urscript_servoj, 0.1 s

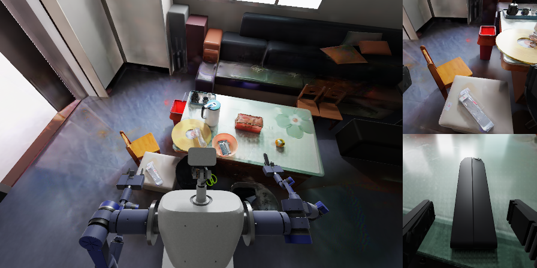R joints -38 47 63 -55 2 -14 46, 582 -622 26, 89 5 -46, 6 -100 0, 53. L joints 74 92 -79 -125 24 30 -16, 371 438 328, 93 2 -37, 0 -100 -4, 82. Camera -116 18 1504, 56 -2 -83, 0 -100 3
servoj([-0.6691, 0.8132, 1.1047, -0.9549, 0.0327, -0.2521, 0.8030]) # right
rq_move(90) # right
servoj([1.2829, 1.6000, -1.3820, -2.1821, 0.4160, 0.5151, -0.2780]) # left
rq_move(0) # left

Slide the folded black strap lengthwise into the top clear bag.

servoj([-0.6651, 0.8235, 1.1095, -0.9389, 0.0262, -0.2595, 0.7961]) # right
rq_move(91) # right
